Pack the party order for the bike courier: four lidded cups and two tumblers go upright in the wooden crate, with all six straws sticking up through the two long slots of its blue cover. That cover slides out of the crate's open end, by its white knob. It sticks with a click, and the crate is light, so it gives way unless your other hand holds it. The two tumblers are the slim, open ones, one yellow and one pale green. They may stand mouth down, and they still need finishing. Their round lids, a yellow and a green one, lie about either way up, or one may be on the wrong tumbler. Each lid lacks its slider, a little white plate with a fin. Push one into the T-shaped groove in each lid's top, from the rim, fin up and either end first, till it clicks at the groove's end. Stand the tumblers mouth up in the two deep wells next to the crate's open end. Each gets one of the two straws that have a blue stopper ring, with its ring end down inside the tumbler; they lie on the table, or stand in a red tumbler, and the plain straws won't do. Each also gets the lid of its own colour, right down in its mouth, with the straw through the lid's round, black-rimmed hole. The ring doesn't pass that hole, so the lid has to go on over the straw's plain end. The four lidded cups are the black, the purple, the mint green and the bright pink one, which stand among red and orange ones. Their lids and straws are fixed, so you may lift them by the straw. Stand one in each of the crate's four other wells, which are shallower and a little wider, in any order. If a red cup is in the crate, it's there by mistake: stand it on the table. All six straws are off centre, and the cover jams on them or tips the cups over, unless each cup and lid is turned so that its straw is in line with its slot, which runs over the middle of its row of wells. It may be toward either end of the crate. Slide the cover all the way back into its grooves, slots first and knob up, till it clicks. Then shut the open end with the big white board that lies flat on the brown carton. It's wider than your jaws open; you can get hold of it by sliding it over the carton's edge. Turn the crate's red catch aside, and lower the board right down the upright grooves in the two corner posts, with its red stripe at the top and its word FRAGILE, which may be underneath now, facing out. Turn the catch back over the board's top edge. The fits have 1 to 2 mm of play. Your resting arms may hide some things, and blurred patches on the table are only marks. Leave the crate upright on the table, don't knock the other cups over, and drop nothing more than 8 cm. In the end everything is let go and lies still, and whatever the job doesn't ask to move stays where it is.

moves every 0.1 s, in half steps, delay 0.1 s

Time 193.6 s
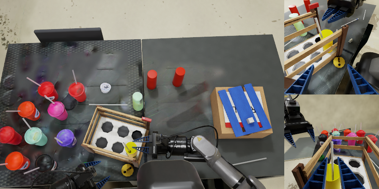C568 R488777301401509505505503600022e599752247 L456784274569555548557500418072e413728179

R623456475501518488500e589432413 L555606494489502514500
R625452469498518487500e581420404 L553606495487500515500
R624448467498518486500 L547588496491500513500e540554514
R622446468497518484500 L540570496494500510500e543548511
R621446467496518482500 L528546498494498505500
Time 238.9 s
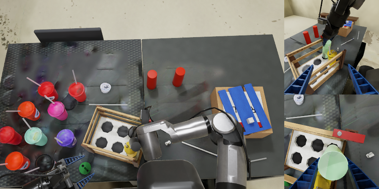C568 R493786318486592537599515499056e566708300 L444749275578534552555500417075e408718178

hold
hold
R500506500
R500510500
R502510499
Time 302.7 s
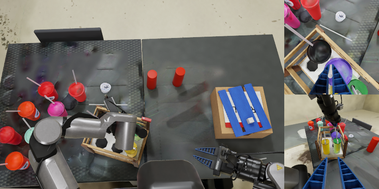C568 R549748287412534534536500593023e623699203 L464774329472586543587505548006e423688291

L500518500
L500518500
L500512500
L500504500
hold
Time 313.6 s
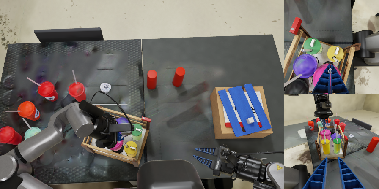C568 R549748287412534534536500593023e623699203 L475768305549587495504492400001e393705266

L502532495
L503520492
L504510494
L500504496
L500508500
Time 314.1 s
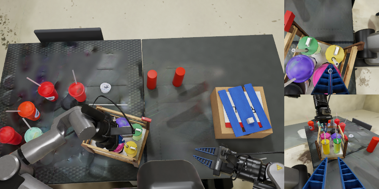C568 R549748287412534534536500593023e623699203 L476774303549587495504492400001e394708266

L500514500
L500518500
L500518500
L498512501
L498504501
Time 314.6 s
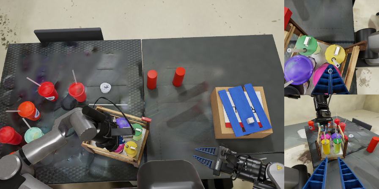C568 R549748287412534534536500593023e623699203 L476777303549587495504492400001e394709265

hold
hold
L498502501500500500532
L498502501500500500532
L500500500500500500522
L500500500500500500505
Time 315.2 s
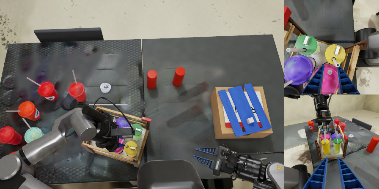C568 R549748287412534534536500593023e623699203 L475778303549587495504492400029e394709265

hold
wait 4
L496488502
L494478501
L486456502
L481438502501498502500
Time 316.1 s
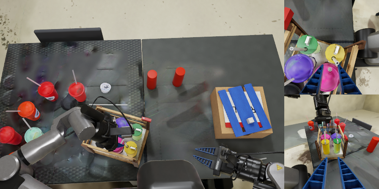C568 R549748287412534534536500593023e623699203 L475776303549587495504492400031e393708265

L466444512500484504500
L454458515496470506500
L427476524494456510500
L407490533492448511500
L390504539493444512500e480478454
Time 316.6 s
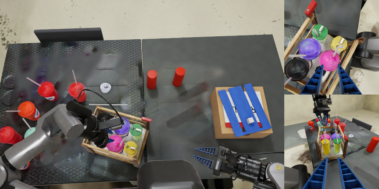C568 R549748287412534534536500593023e623699203 L462764307545589503530489405031e389697258

L384510540491444513500e486484460
L380514537491444513500
L380516537491442513500
L379518533491442513500
L379518533493442512500
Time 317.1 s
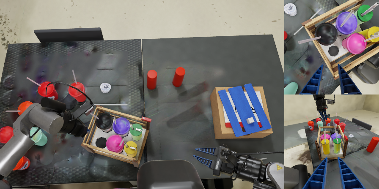C568 R549748287412534534536500593023e623699203 L435766317531594515571488430031e386692250

L377518530493442512500
L377518525494444512500e498514496
L378516518496444511500e497516495
L380514513496442511500
L380512508498442510500
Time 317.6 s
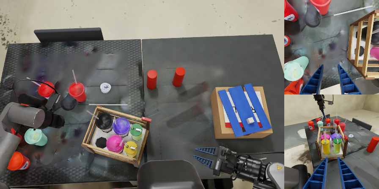C568 R549748287412534534536500593023e623699203 L400771325509597521598495482031e385693248

L381512506501442511500
L383512500501444511500
L388512498501446511500
L409508499502456508500
L428506497503464507500
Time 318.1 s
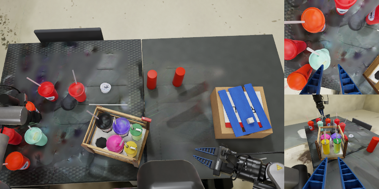C568 R549748287412534534536500593023e623699203 L370773326488597521594504533031e385695249

L453504498503476505500
L471504499499486503500e501518506
L488504499500494500500e500516504
hold
hold
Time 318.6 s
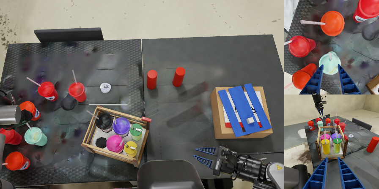C568 R549748287412534534536500593023e623699203 L360774325482596520588507547031e386698250

hold
hold
L498512505
L495524509
L492538511
L492542511
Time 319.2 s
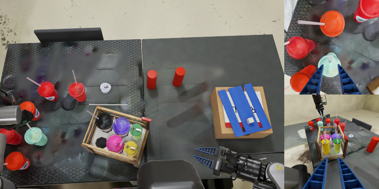C568 R549748287412534534536500593023e623699203 L360778327482596520588506548031e386700251

L493538508
L494532507
L497518504
L500506500
hold
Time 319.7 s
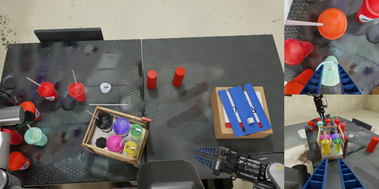C568 R549748287412534534536500593023e623699203 L358785328482596520588506548031e387705254

hold
L498500501498500501469
L498500501498500501469
L500502500500500500482
hold
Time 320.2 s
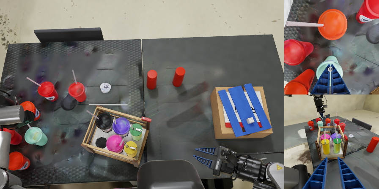C568 R549748287412534534536500593023e623699203 L358785328482596520588507548001e388705255

hold
hold
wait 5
L502488499
L502476499
L502448504500502500500
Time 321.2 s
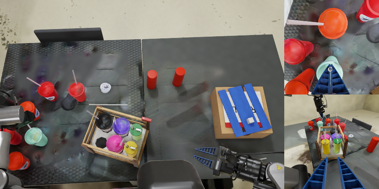C568 R549748287412534534536500593023e623699203 L358784328482597519588507548000e387704254

L503428507503506501500
L523424511504524500500
L542430509502542499500
L568436508500552500500
L587436510503556501500
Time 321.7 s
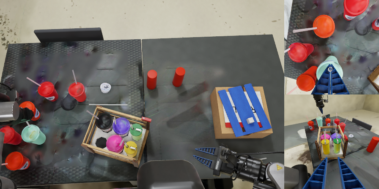C568 R549748287412534534536500593023e623699203 L363770328486597522595506532000e386697251

L602440509503560501500
L605444506501560502500e499488494
L607444502502560499500e500494500
L611446500502560499500
L610448490502560499500
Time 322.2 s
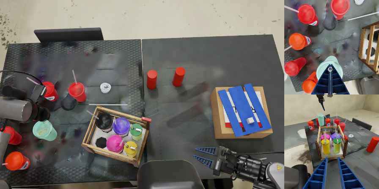C568 R549748287412534534536500593023e623699203 L392755328501597525596506473000e386691249

L613444486504560498500
L606446476503558501500
L609446473503560501500
L609450468502560499500
L608452466504560498500
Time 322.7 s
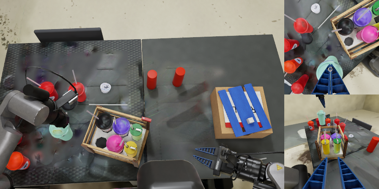C568 R549748287412534534536500593023e623699203 L420743321514597521568506427000e387690252

L607460464504560500500
L607466464504562500500
L600478468504562498500
L594490471502560499500
L569510478500550500500e522498536
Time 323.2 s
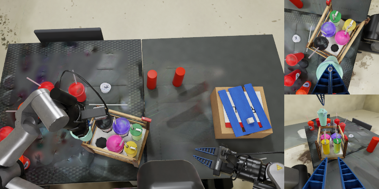C568 R549748287412534534536500593023e623699203 L447736312524596511519506402000e391692261

L549522488502542499500e514494520
L520542495501522502500
L509558500500508500500
L502568499
L501570497
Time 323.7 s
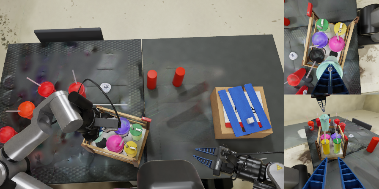C568 R549748287412534534536500593023e623699203 L455746309526596505495506400000e393695265

L500568500
L500568500
L500552500
L501536497
L501516502
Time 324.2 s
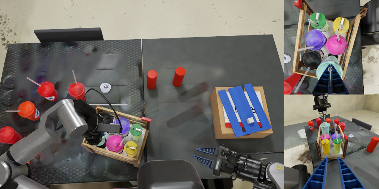C568 R549748287412534534536500593023e623699203 L455762309526596504494506400000e392701263

L501504502
L502498504
L502498504
L502498504
L502498504
L502498504
L502498504
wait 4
L498512501
L497526504
